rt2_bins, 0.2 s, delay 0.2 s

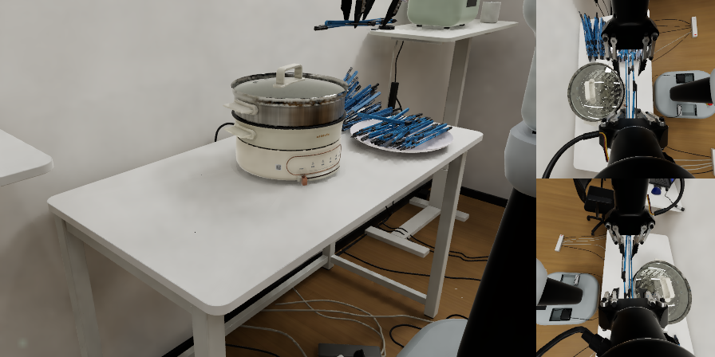R 418 -21 383, 15 42 -89, 99 -1 16, 50. L 416 75 386, 18 -18 -97, -98 -1 -18, 21. Camera -132 948 483, 61 -69 -40, -75 -66 0

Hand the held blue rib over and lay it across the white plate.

0 129 128 128 129 127 128 229 128 128 128 128 128 128 255
